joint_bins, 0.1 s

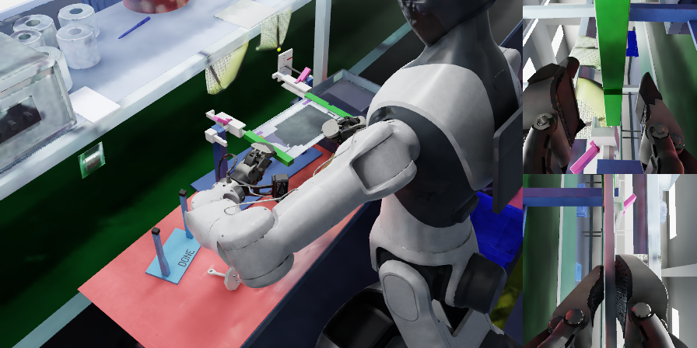R joints -87 -37 38 -139 -157 -1 13, 270 23 296, 60 80 0, 0 0 100, 7. L joints 40 -10 -12 -102 105 35 56, 327 190 295, 17 -99 1, -1 -2 -100, 40. Camera -311 890 1140, 49 -52 -69, -73 -69 0

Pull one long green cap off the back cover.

132 130 124 128 130 129 131 0 128 126 128 127 130 127 124 85
